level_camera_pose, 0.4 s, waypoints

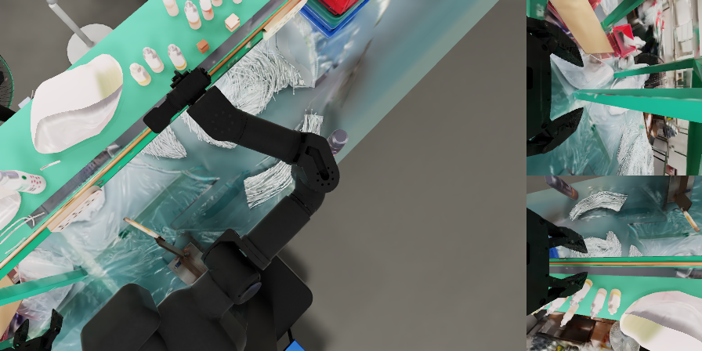R -213 862 379, -22 91 36, -65 -41 64, 49. L -816 1234 -296, -30 57 77, 93 0 36, 95. Camera 1468, 0 99 16, 100 0 0
R447716345478591536435459564049 L296808176470557577593500536095

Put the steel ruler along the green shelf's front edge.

R448714343476590536436457564050
